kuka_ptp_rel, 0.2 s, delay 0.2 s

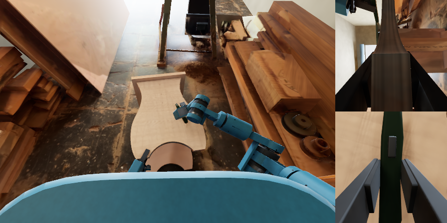R joints 138 -95 26 74 23 -82 -139, 552 -93 565, 40 16 -90, 39 -92 1, 21. L joints -54 -105 119 -82 11 -33 110, 348 108 497, 91 -40 -1, 0 2 -100, 23. Torso joints 16. Base. Camera 65 -1 1263, 59 -1 -81, -2 -100 -1

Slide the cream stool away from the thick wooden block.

R: PTP_REL {A1 0.83, A2 0.00, A3 0.59, A4 1.19, A5 0.60, A6 -1.71, A7 0.03}
R: GRIP(0.0)
L: PTP_REL {A1 -0.09, A2 0.61, A3 -0.11, A4 -0.42, A5 -0.11, A6 0.22, A7 -0.34}
L: GRIP(16.2)
